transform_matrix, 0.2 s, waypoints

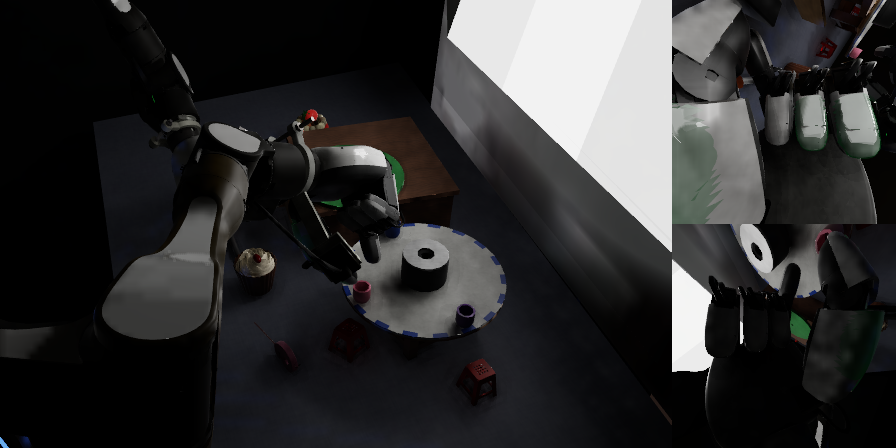R 430 -74 134, 6 -10 -99, -86 -52 0, 26, tips 30 100 69, 32 48 74, 19 75 5, 35 73 -7, 50 72 -24. L 361 204 28, 24 -2 -97, -7 -100 0, 0, tips 39 -90 63, 36 -64 65, 19 -76 8, 34 -74 -5, 46 -74 -24. Camera 222 -608 667, 25 73 -64, 95 -32 0
right matrix: 0.512 -0.857 0.061 0.430 -0.850 -0.516 -0.102 -0.074 0.119 0.000 -0.993 0.134; gripper: 0.026; thumb: 0.030 0.100 0.069; index: 0.032 0.048 0.074; middle: 0.019 0.075 0.005; ring: 0.035 0.073 -0.007; little: 0.050 0.072 -0.024
left matrix: 0.968 -0.070 0.239 0.361 -0.067 -0.998 -0.021 0.204 0.240 0.004 -0.971 0.028; gripper: 0.000; thumb: 0.039 -0.090 0.063; index: 0.036 -0.064 0.065; middle: 0.019 -0.076 0.008; ring: 0.034 -0.074 -0.005; little: 0.046 -0.074 -0.024

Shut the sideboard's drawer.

right matrix: 0.512 -0.856 0.065 0.430 -0.850 -0.516 -0.106 -0.074 0.124 -0.001 -0.992 0.134; gripper: 0.032; thumb: 0.030 0.099 0.069; index: 0.032 0.049 0.073
left matrix: 0.964 -0.067 0.258 0.384 -0.067 -0.998 -0.010 0.205 0.258 -0.007 -0.966 0.030
